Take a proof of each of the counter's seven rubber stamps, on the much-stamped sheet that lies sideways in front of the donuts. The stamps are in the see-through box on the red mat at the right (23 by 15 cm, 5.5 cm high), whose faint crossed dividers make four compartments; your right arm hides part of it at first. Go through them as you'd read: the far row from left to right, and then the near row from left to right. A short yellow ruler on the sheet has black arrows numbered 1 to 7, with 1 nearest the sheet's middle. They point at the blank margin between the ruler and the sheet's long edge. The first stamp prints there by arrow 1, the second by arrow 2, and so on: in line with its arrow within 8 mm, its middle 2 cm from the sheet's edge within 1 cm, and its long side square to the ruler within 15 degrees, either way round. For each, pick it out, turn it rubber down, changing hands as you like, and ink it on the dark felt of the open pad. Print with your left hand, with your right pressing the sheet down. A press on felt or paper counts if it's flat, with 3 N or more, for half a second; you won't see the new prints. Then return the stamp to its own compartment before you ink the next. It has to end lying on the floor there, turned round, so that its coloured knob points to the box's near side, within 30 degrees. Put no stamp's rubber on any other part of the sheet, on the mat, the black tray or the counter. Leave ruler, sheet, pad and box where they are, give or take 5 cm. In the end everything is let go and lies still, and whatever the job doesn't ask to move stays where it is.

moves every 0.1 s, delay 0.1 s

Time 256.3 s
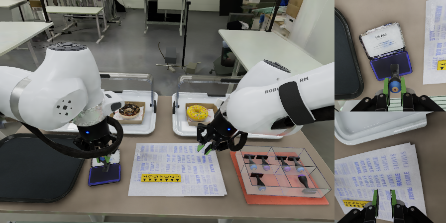C540 R535634355464593503590536474024e613510272 L456628340502600499600498498023e404513244

R498510506496507501500 L497510502
R498506504497505501500 L499509502
R500505505498504501500 L500509502
R499505503498504500500 L500508501
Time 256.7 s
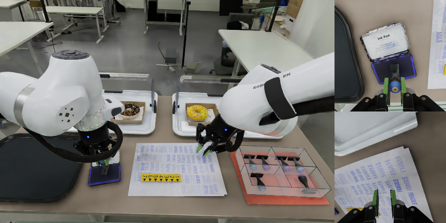C540 R535638357463593502586535463024e609510275 L455632340500600499600500498023e405513245

R499504502 L499507500
R499502502 L499507499
R499500502 L499506499
L500504500
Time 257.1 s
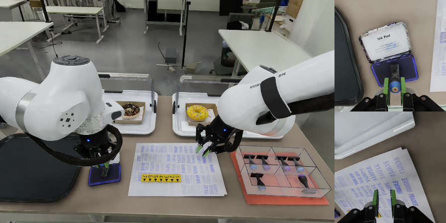C540 R535639357463593501585535460024e607510276 L454634340500600500600500498023e405512246

L500504499
L500504499
L500504500
L500503500
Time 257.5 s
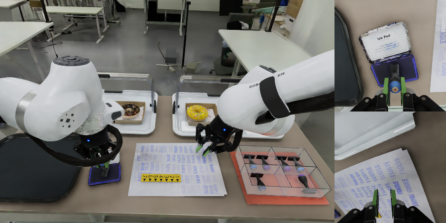C540 R535639358463593501585535460024e607510276 L454634340500600500600500498023e405512246

L500503500
L500503499
L500503499
L500503499
L500503499
L500503499
L500503499
L500503499
L500503499
L500503499
L500503499
L500503499
L500503499
L500503499
R500501500 L500498499
L500492499
L506485497
L512478496
L524485492
L531495489
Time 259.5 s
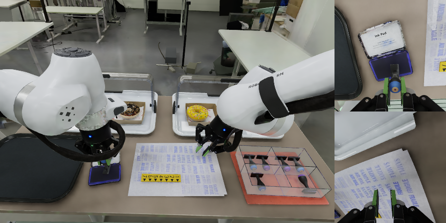C540 R535639358463593501585535460024e607510276 L458629338500600500600500498023e405513244

L532501489
R500501499 L532500491
L532498491
R500502500 L536499489
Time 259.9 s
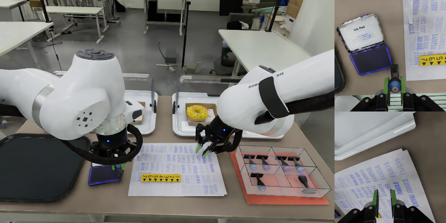C540 R535639358463593501585535460024e607510276 L471628333500600500600500498023e406512246

L523500494
R499505501 L522500495
R499507501 L525500493
R499508502 L532499490
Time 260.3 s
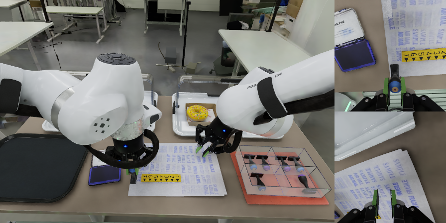C540 R535640358463593501585535460024e606510276 L481629329500600499600500498023e408512250

R499505501 L519499495
R499505500 L511505499
R500506499 L511509499
R501507499 L513509498
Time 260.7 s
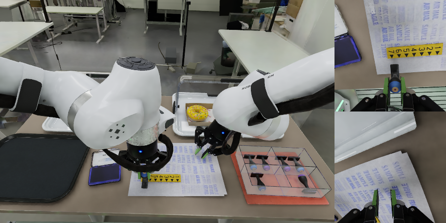C540 R535643358463593501585535460024e603511278 L489630326500600499600500498023e410511254

R501505498 L506508501
R501504498 L500507503
R502504497 L500509501
R502505496 L501507501
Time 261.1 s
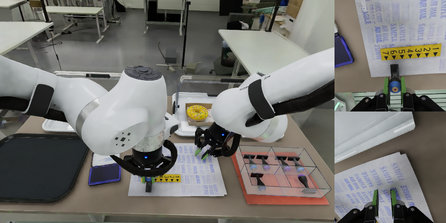C540 R535644358462593502585535460024e602511278 L491633326500600499600500498023e412511258

R502504496 L501504502
R502504497 L500504501
R502504497 L499505500
R502504497 L499505500
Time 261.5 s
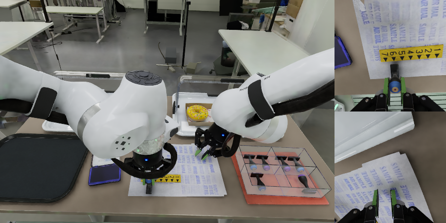C540 R535644358462593502585535460024e602511278 L491636326500600499600500498023e412511259

R502504497 L499504500
R502504497 L499504500
R502504497 L499504500
R502504497 L499504500
R502504497 L499504500
R502504497 L499504500
R502504497 L499504500
R502504497 L499504500
R502504497 L499504500
R502504497 L499504500
R502504497 L499504500
R502504497 L499504500
R502504497 L499504500
R502504497 L499504500
R502504497 L499504500
R502504497 L499504500
R502504497 L499504500
R502504497 L499504500
R502504497 L499504500
R502498497 L499499500
R502493497 L499494500
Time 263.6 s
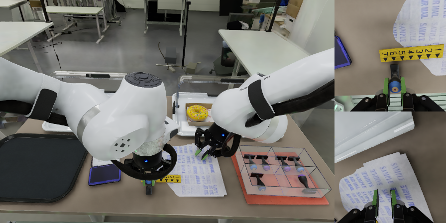C540 R535644358462593502585535460024e603511278 L491636326500600500600500498023e412511259

R502479497498502500500 L502486503500499498490
R500466498496504502500 L506480505499499496490
R501465497493509503500 L513479511499498491490
R501470497490513503500 L518481515500498486490
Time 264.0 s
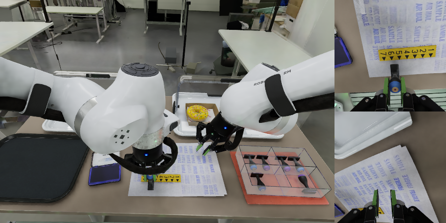C540 R535635357461592500582535454024e610510274 L493631327505600499600495500023e411511257

R501477497490514503500 L521481519501498483490
R499477498489515504500 L522481518500497484490
R501477498489515504500 L523480518500497484490
R500477498489515504500 L524480519500498483490
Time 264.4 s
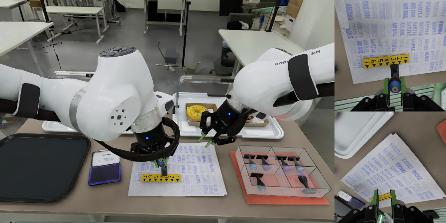C540 R535625357455589496567531432024e617511270 L502623335527596501596473505023e409511258

R499477498489515504500 L523481519500498483490
R500477497489515504500 L524481518500498483490
R500477497489515504500 L525480519500497483490
R500476497490515504500 L524480519500497483490
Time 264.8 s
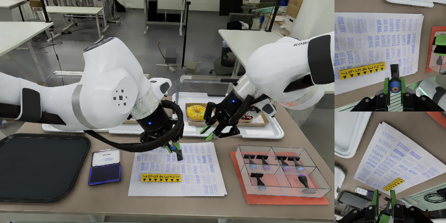C540 R535616356448585493547522415024e622511266 L512615343549587502587451509023e409510262

R500477497490515504500 L524480520501498483490
R500477498489515504500 L525479520501498483490
R500478498489515504500 L522481518500498484490
R500478498489515504500 L520483516500498486490
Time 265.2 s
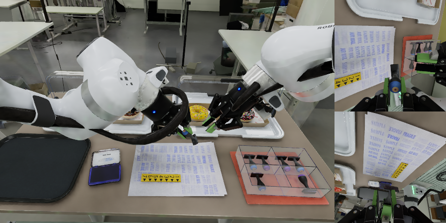C540 R535606356440580493525510404024e626512261 L522607351568573505572432512023e409510268

R500484497493511503500 L512488510501499491490
R500489497496506502500 L507494504501500496490
R500494498497505501500 L503497502500499498490
R500496499498502501500 L502497502
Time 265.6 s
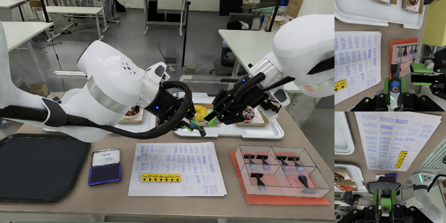C540 R535600356436577494511501401024e628513258 L526603354575565506564425513023e410511271

R501498499 L502498502
L501498501
L501498501
L501498501
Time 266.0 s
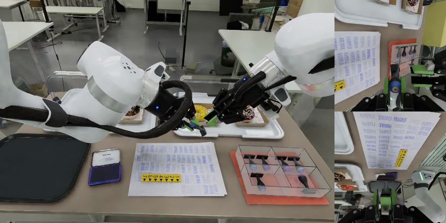C540 R535600355436576494510500400024e628513258 L526603354576565506564424514023e411511271

L501498501
hold
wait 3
R495504499
R491509498501500499500
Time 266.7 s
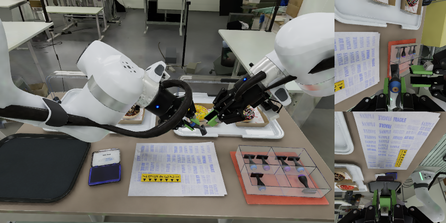C540 R535600355435576494510500400024e628513258 L526603354576565506564424513023e411511271

R485516498
R483519499
R488514500
R494508501
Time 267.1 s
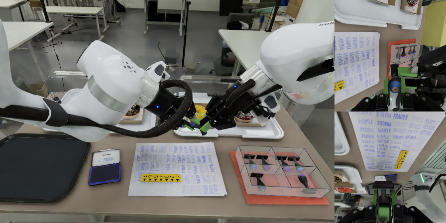C540 R529605354436577494510501400024e625512261 L526603354576565506564424513023e411511271

R499502501
hold
hold
hold
R500501500500500500476
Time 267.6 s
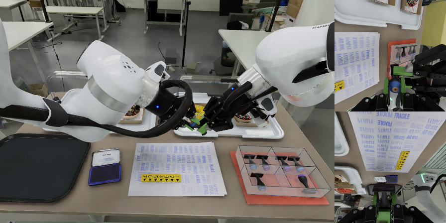C540 R529606354436577494510501400024e624512262 L526603354576565506564424513023e411511271

R500500500500500500476
R500500500500500500479
R500500500500500500486
R500500500500500500486 L500500501500500500515
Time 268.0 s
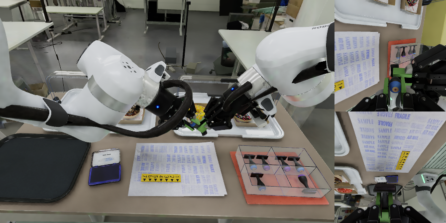C540 R529606354436577495510501400014e624512262 L526603354576565506564424513023e411511271

R500500500500500500486 L500500501500500500515
L497498500500500500515
L494495499500500500508
L485488497
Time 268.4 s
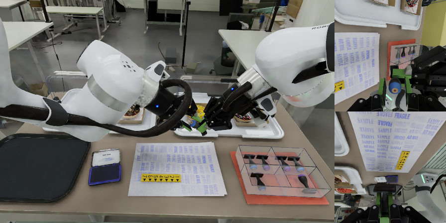C540 R529607354436577495510501400014e624512262 L526602355576564506563424513038e410511270

L478482496
R508502498502496498490 L482485494499505501500
R516504495503492497490 L491492493498509500500
R527506492504488496490 L501499496496514500500
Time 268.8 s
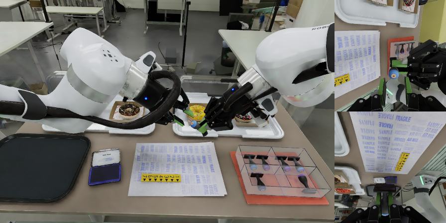C540 R530607354438578493514503401014e625512262 L520596353577564503564424511038e406510265

R533507490506485496490 L503500497496517499500
R523505493504490497490 L503500498497512500500
R522505493504490497490 L503500497497511500500
R527507492506486495490 L504499492497515499500
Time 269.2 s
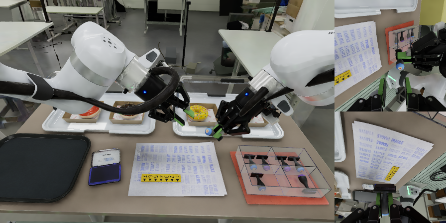C540 R541610351443582488531508405014e628513259 L520596352576563485564423502038e408510272

R525505494504491496490 L503499497497512499500
R525504493504490497490 L501501501497512500500
R527508491506485496490 L504500492497516500500
R524507494504490496490 L504498495496512500500
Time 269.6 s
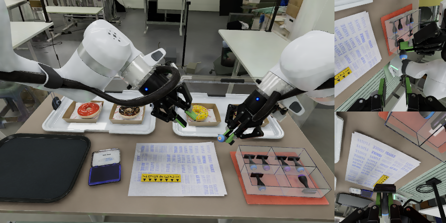C540 R551613348451586485549513413014e630514256 L522596349572561468562422492038e410512279

R524504493504491497490 L501500502497509500500
R528506490506486495490 L501500495498511500500
R524506493504490496490 L502498495498509500500
R524505494504490497490e502503487 L501501501498504500500
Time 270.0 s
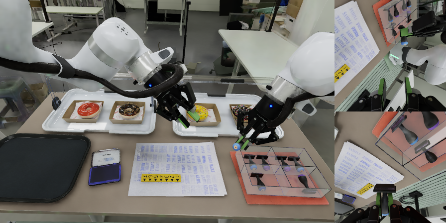C540 R562616345459590483563515424014e633515252 L523595348567559455560421486038e413514286

R528507492506486496490 L499501499
R524506494504491496490 L499499497
R523504492504490497490 L500499498
R527507491506485495490 L499500498
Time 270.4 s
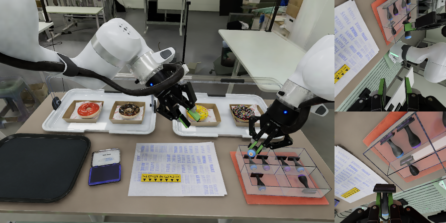C540 R571618342466592483575516436014e634516247 L523595349566558453559421485038e414514289

R524507494504490496490
R524505493505491497490
R528507492506486496490
R524506493505490497490
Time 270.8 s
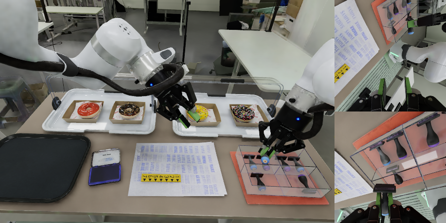C540 R581621339475595484587515452014e636518243 L523595348566558452559421486038e414514288

R524506493504490497490
R528507493506486495490e500507481
R523506494504491496490
R522505493505492498490
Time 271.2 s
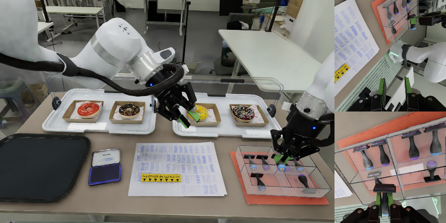C540 R592624336482598487594513469014e638521237 L523595348566558452559421486038e414514288

R521505495505489496490
R522506493505490496490
R514503495503494498490
R511502497502496499490
